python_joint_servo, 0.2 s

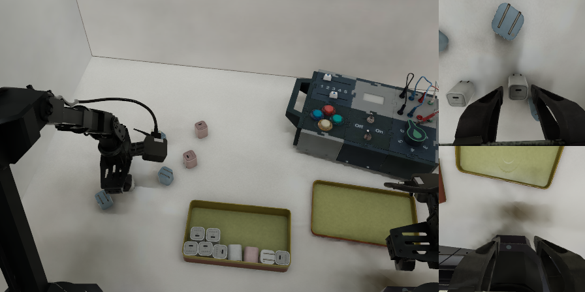R joints -2 -41 71 -1 59 -1, 105 -297 143, 0 0 -100, 1 -100 0, 52. L joints -5 21 33 -1 34 81, 336 266 34, 0 0 -100, -100 -6 0, 43. Camera -110 44 820, 57 0 -82, 0 -100 0
right.servo_j([-0.039, -0.719, 1.234, -0.018, 1.035, -0.024])
right.gripper.move(0.052)
left.servo_j([-0.093, 0.371, 0.584, -0.015, 0.599, 1.412])
left.gripper.move(0.043)

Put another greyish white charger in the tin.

left.servo_j([-0.096, 0.371, 0.589, -0.016, 0.597, 1.411])
left.gripper.move(0.041)
